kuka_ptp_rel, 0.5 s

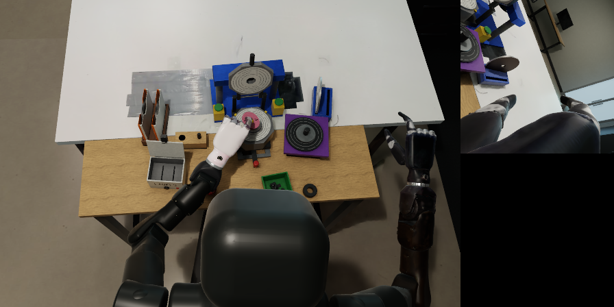R joints -13 -41 -12 -11 -31 6 3, 493 -380 256, 85 46 -26, 42 -30 86, 52, tips -19 75 184, -19 141 191, -27 87 128, -44 92 126, -64 97 121. L joints -34 14 -38 7 87 17 14, 539 11 152, 87 -28 -42, 26 -47 85, 2, tips -2 112 161, -3 143 166, 13 111 115, 30 104 112, 46 110 111. Camera -16 42 1180, 40 1 -92, 5 -100 1

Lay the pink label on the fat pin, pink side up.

R: GRIP(58.0)
L: PTP_REL {A1 0.38, A2 -2.03, A3 3.40, A4 3.37, A5 1.77, A6 -3.02, A7 2.44}
L: GRIP(0.0)
